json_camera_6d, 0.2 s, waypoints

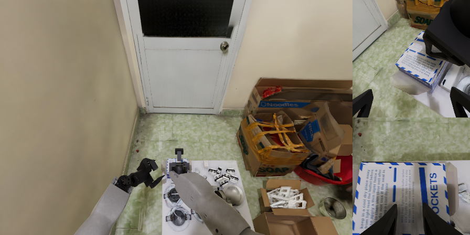R 16 273 953, 1 15 99, 100 0 -1, 30. L -94 264 896, 64 -10 76, 56 74 -37, 89. Base. Camera 985, 0 -66 -75
{"right": {"position": [0.016, 0.273, 0.953], "rotation": [0.000, -0.989, 0.150, 1.000, -0.002, -0.010], "gripper": 0.030}, "left": {"position": [-0.094, 0.264, 0.896], "rotation": [0.527, -0.660, -0.535, 0.557, 0.744, -0.369], "gripper": 0.089}, "base": [0.000, 0.000, 0.000]}

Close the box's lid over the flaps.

{"right": {"position": [0.016, 0.277, 0.955], "rotation": [0.000, -0.989, 0.146, 1.000, -0.001, -0.007], "gripper": 0.030}, "left": {"position": [-0.094, 0.264, 0.896], "rotation": [0.528, -0.661, -0.533, 0.558, 0.744, -0.369], "gripper": 0.089}, "base": [0.000, 0.000, 0.000]}
